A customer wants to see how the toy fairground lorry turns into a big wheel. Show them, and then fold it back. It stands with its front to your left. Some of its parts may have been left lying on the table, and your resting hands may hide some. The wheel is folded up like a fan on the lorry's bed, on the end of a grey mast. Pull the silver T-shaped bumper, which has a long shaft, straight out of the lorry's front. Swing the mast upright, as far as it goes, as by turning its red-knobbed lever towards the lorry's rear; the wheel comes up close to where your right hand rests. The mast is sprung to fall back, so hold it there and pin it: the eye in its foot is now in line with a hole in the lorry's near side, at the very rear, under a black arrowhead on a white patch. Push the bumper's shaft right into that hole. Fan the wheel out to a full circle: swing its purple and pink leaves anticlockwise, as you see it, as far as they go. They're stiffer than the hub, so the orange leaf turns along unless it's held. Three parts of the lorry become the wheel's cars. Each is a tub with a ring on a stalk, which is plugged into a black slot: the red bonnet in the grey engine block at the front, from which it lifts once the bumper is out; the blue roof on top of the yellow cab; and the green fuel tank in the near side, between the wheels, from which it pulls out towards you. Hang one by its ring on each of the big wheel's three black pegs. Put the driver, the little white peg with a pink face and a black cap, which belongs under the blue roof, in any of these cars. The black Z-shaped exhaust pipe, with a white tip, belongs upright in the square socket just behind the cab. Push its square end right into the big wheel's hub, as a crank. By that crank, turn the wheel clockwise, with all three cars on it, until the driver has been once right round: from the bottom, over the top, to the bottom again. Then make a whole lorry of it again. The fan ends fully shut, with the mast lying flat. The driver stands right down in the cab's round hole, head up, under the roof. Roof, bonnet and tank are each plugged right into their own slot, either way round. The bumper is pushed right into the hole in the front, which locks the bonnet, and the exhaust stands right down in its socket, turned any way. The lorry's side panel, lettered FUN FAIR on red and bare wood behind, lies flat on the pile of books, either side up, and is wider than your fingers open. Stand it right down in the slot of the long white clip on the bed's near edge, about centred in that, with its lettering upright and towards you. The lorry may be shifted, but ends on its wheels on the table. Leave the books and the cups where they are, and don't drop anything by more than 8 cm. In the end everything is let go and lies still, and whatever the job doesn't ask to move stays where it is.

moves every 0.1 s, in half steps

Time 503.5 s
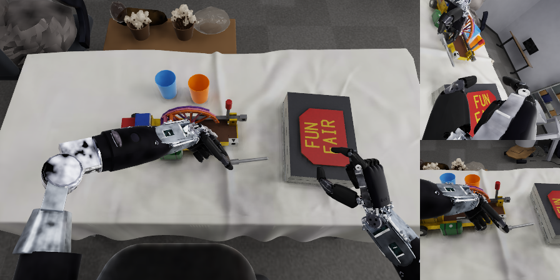C565 R566640304439522576537423552043e612630210 L513671315570553453491573568059e436616287

R499494522491500493500 L488478504
R498494527491500493500 L484474504
R498496527491500493500 L486474504e496466497
R498496527491500493500 L486472504e499462496
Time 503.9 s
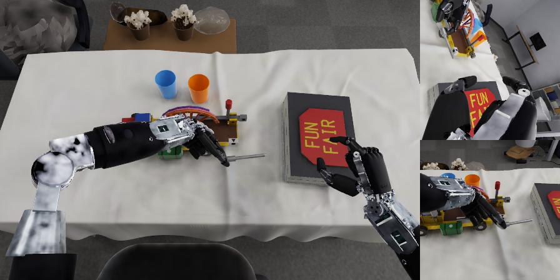C565 R566638309441530575534425557043e613629215 L510666315571553453491573568059e434612286

R498496516495498495500 L490480503
R494498517494498497494 L488482504
R493502521492500497494 L484480504500502498490
R491500523491500495500 L481476507
